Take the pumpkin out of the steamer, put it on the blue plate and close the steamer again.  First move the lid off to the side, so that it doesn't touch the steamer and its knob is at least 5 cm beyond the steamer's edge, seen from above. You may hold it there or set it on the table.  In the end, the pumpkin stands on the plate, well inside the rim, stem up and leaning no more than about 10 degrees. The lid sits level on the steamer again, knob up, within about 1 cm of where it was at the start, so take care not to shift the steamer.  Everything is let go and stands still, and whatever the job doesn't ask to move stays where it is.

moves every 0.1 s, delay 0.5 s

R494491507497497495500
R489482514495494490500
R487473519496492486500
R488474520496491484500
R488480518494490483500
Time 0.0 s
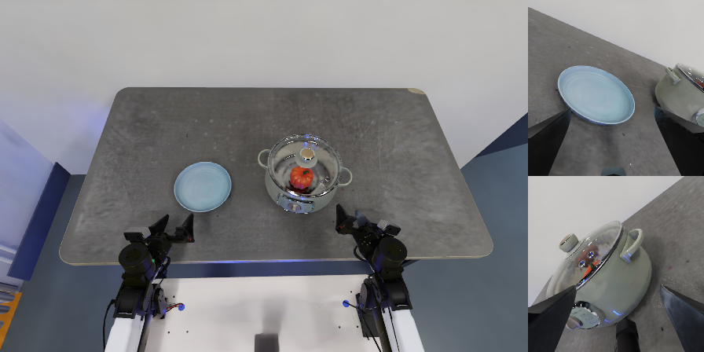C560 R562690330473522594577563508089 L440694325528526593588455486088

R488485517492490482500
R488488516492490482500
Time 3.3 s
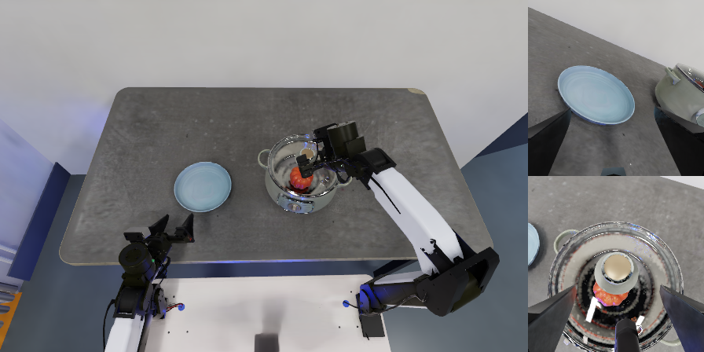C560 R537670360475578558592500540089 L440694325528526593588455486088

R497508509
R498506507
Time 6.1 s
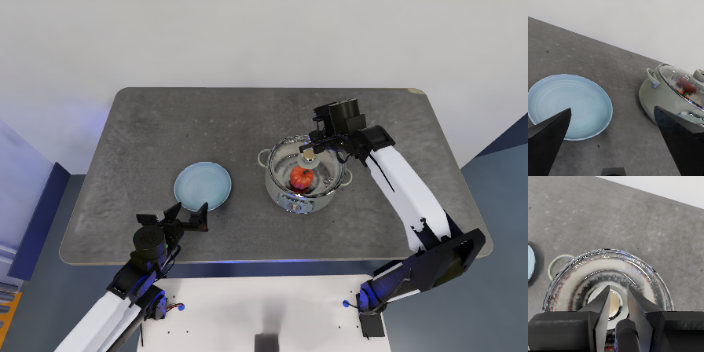C560 R541663372476577559593499538000 L454681330534533588590460481088

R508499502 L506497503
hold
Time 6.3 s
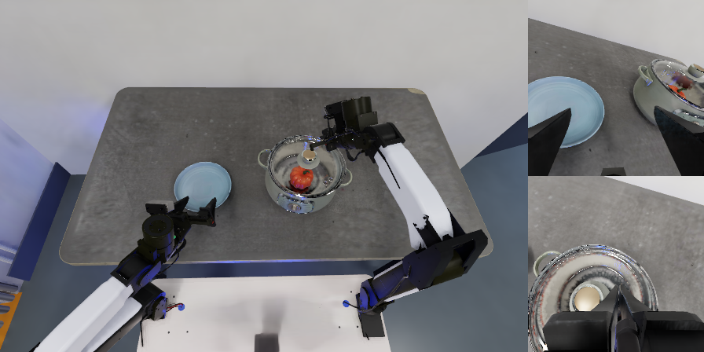C560 R548663374478578559593499536000 L461678333537538585590464477088

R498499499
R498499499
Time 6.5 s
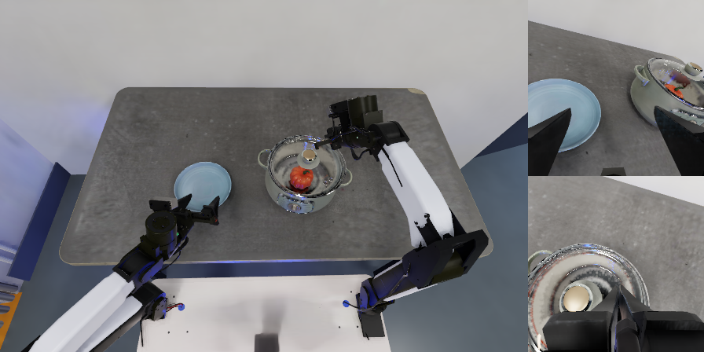C560 R545663373476578558592500538000 L459679332536537586590464478088

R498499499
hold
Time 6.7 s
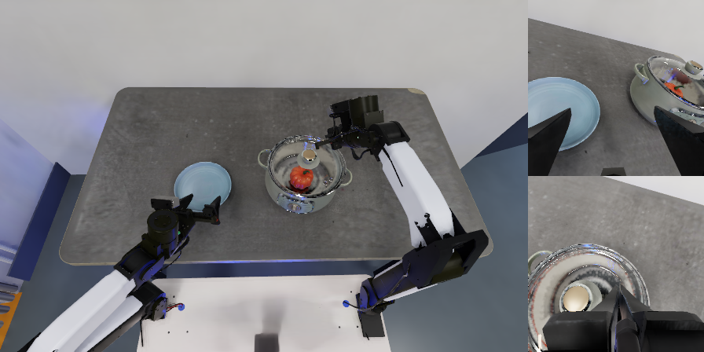C560 R548663374478578559593499536000 L460678332537537585590464477088

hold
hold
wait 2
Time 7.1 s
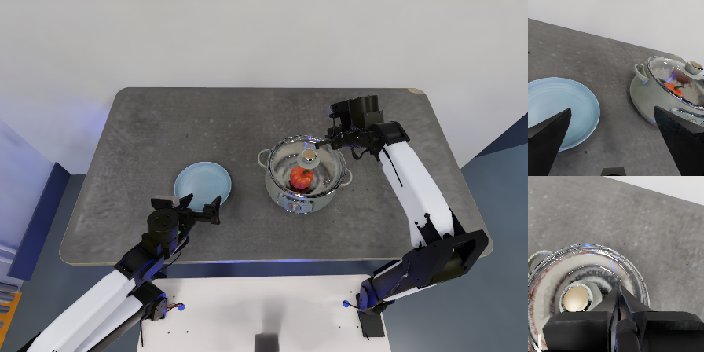C560 R548663374478578559593499536000 L461678333537538585590464477088

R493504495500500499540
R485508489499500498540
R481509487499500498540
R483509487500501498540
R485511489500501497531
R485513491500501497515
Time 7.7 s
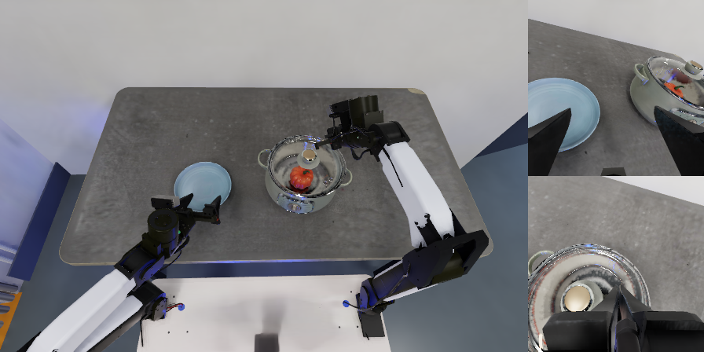C560 R547663373477578559593499537011 L461678333537538585590464477088

R490517497
R495517501500502498500
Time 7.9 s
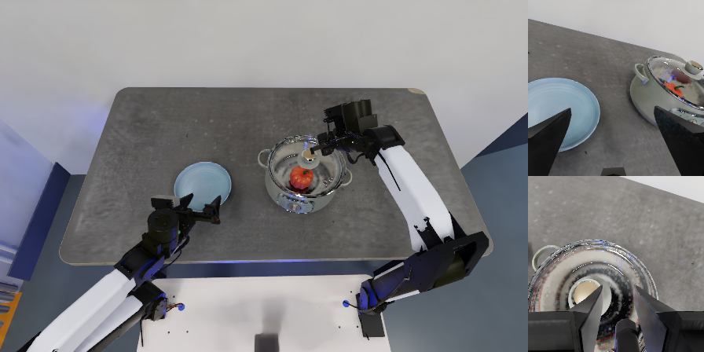C560 R542665370477579557592498540044 L461678333537538585590464477088

R497514504
R499509504
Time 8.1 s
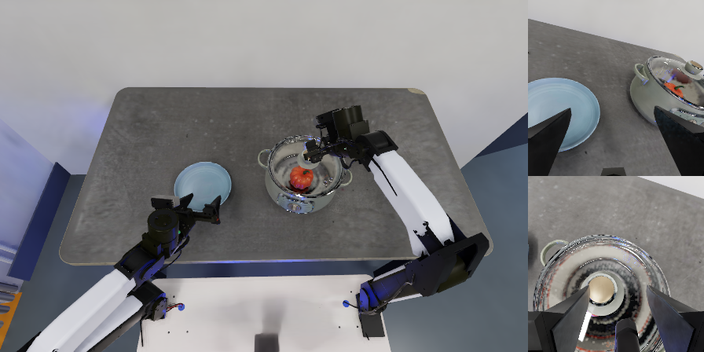C560 R539667367478579557591496541071 L461678333537538585590464477088

R500508504
R501508504
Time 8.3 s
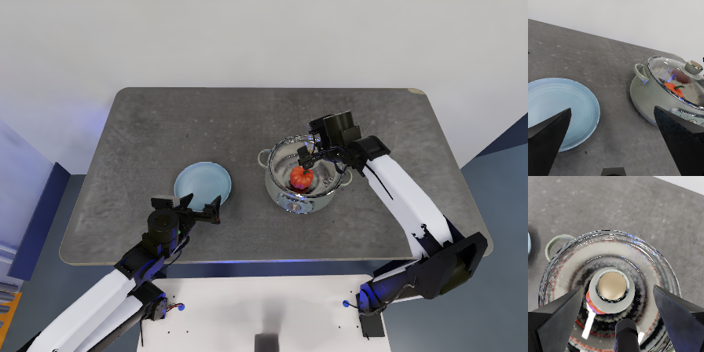C560 R536671365479580556591495541074 L461678333537538585590464477088

R501509504
R501509504
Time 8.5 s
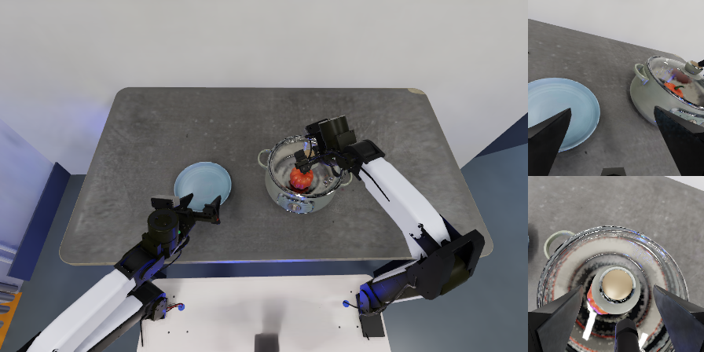C560 R535673365480580557591494541074 L461678333537538585590464477088

R501509505
R502509505
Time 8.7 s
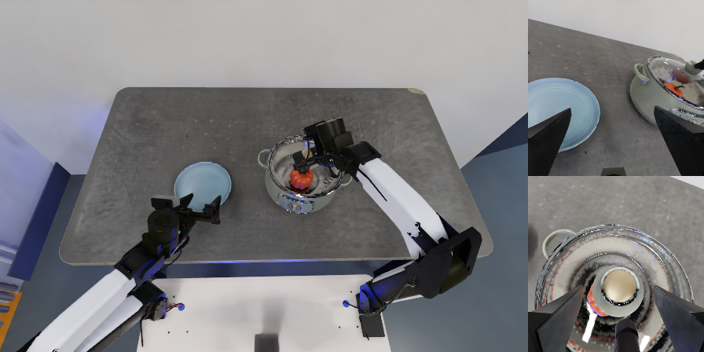C560 R535674366480580557591494541074 L461678333537538585590464477088

R502507504
R502504503
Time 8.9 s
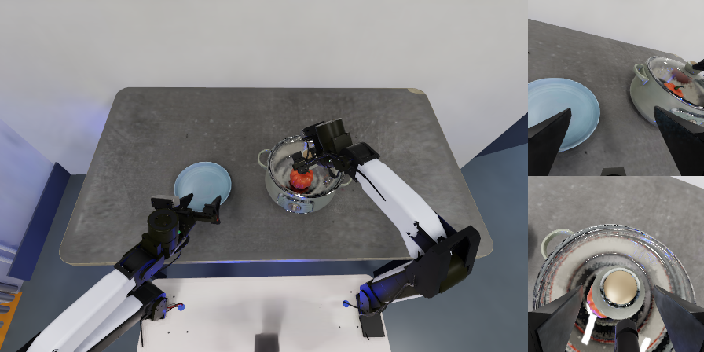C560 R535676366480580557591494541074 L461678333537538585590464477088

R502502502
R502502501
